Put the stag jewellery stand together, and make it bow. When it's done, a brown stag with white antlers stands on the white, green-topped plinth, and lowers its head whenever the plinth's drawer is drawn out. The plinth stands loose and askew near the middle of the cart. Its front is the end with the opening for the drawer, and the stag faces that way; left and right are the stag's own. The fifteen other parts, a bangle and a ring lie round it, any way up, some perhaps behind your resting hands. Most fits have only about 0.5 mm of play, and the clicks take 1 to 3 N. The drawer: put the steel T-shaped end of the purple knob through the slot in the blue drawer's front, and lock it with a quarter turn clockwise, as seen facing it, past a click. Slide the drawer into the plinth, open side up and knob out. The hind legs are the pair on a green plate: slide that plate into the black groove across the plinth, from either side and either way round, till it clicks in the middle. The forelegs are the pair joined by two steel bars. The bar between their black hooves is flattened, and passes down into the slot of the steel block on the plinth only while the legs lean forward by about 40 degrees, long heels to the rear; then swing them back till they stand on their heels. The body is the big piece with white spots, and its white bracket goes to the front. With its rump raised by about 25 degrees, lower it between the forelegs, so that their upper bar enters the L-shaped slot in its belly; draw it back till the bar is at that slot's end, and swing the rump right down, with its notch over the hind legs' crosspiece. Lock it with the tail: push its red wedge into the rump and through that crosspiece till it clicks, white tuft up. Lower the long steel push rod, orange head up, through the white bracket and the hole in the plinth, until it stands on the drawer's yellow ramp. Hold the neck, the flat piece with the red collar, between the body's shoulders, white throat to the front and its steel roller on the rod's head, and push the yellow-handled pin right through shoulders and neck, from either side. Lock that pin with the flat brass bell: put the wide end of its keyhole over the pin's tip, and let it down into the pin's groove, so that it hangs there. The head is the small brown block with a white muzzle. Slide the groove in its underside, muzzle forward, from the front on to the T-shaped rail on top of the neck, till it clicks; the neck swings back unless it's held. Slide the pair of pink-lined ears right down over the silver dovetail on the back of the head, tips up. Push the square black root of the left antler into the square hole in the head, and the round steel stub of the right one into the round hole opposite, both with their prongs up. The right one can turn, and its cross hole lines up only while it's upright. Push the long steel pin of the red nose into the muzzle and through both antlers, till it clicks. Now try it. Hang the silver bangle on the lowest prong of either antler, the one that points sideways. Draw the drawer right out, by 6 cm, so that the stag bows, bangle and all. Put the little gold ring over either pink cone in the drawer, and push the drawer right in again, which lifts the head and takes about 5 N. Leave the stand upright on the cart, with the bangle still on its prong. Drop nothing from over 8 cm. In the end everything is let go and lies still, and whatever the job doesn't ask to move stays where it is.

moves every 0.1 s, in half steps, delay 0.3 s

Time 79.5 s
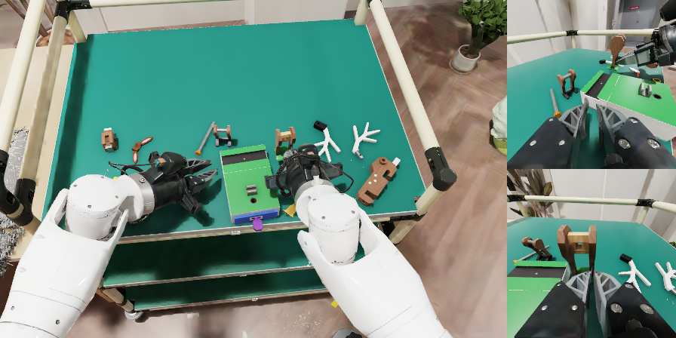C560 R518673365484547587598499519007e568641238 L479676354568546557563504422015e425630240

L502498506
L502496504
L502496502
L502496502
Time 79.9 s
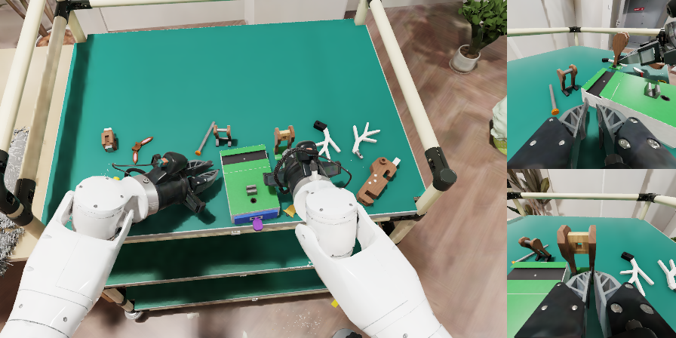C560 R518674365484549586598500518007e567640239 L479679355567547558566500424015e427630241

L502496502
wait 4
R496500500 L506502504
R492500498 L510504509
R490500497 L510506509
R494500498 L506506504
R492502498 L506508504
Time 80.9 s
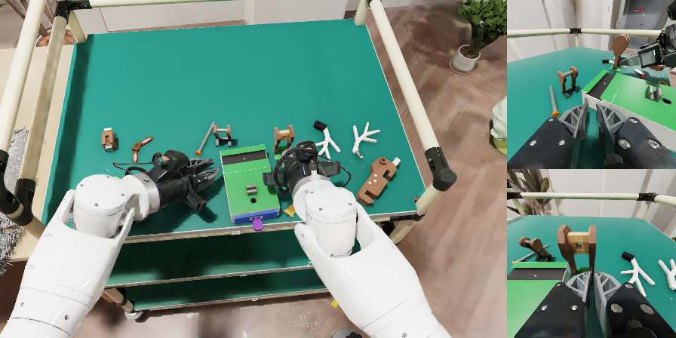C560 R518674365485549586598501517007e566640240 L480678356567546558566500425015e427630242

R490502497 L508510506
R492500498 L508508504
R496500500 L504506500
L502504498
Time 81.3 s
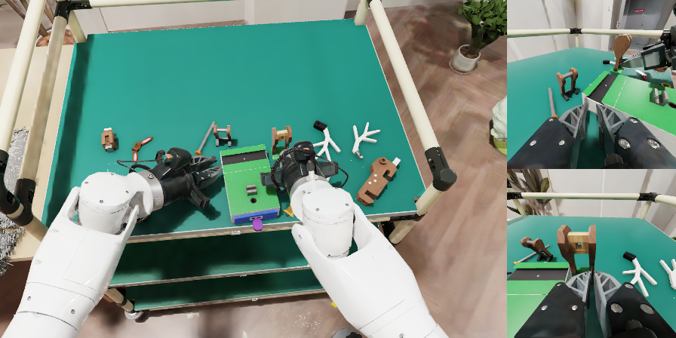C560 R517674365485550585598501517007e565640240 L482679358567546558566500425015e429630243

L502504496
L502504496
L502504496
L502504498
L502502498
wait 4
R500498500
R500498498500502500494
hold
R492500498
R492500498
